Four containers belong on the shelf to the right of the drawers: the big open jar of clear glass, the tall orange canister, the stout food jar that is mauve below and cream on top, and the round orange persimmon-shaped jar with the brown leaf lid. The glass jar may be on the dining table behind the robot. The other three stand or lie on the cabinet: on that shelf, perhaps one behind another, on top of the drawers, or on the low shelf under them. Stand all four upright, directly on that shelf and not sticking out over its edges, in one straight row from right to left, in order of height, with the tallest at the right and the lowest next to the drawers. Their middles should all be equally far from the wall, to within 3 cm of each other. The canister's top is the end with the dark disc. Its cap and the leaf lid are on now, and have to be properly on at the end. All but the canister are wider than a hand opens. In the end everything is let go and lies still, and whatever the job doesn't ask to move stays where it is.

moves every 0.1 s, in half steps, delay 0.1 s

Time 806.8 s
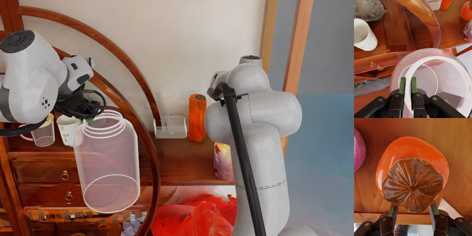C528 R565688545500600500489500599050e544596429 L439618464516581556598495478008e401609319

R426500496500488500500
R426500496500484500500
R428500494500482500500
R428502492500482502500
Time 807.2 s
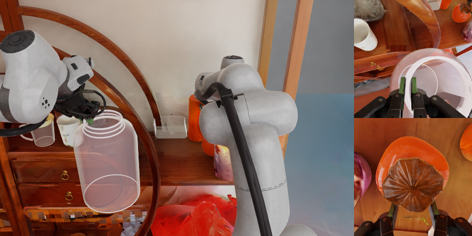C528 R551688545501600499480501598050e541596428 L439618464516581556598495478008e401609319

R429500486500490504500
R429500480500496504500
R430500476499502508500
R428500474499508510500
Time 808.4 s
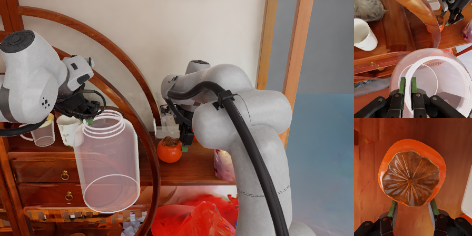C528 R506688534483599496483501599050e537593421 L439618464516581556598495478008e401609319

R433500486499504512500
R441500491499502510500
R454502494499502508500
R462502495499502506500
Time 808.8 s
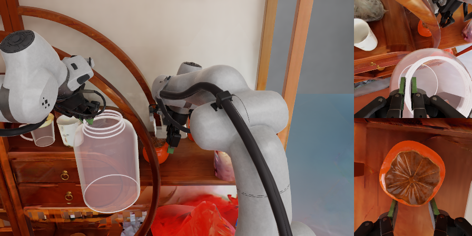C528 R492688531475597496485500599050e535593420 L439618464516581556598495478008e401609319

R466502495
R470500495
R484500499
R494500499
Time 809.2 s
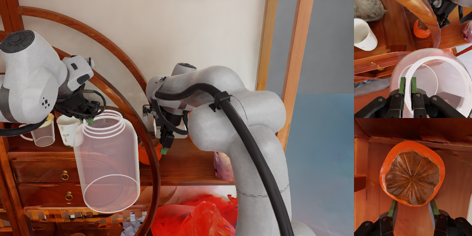C528 R486688530474596496486500599050e534593420 L439618464516581556598495478008e401609319

hold
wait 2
R518488500
R536478499498504500500
R567460490496510498500
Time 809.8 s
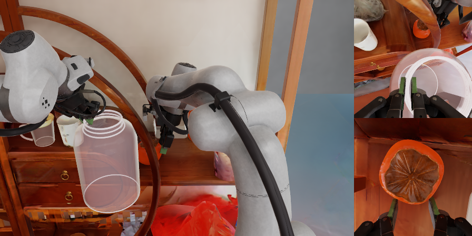C528 R487686530473596496487500599050e535592420 L439618464516581556598495478008e401609319

R584452483497514494500
R601446472497520490510
R609444467495524490510
R615446464497526488518
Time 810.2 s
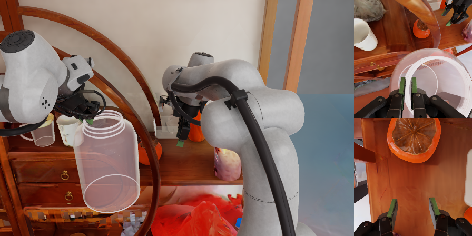C528 R503678528477597497497503600051e541588414 L439618464516581556598495478008e401609319

R616446462497526488510
R612452457499526486519
R614454458499526486510
R614462456499522486514
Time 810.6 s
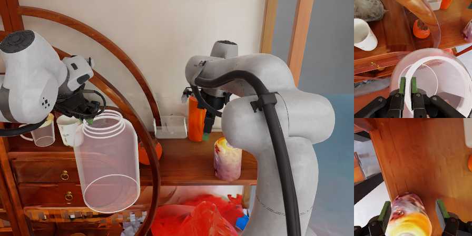C528 R530665520486599499520504598076e551583401 L439618464516581556598495478008e401609319

R613468451499520484506
R598490454501512484505
R582508457501506486500
R563526469499504492500
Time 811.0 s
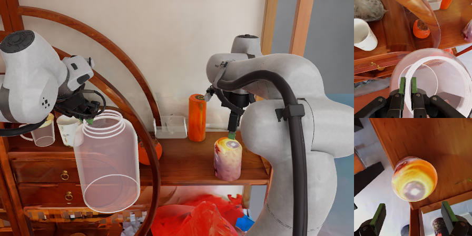C528 R552660510497600500532501595086e559581391 L439618464516581556598495478008e401609319

R552526478500504496500
R525516490
R506504495
hold
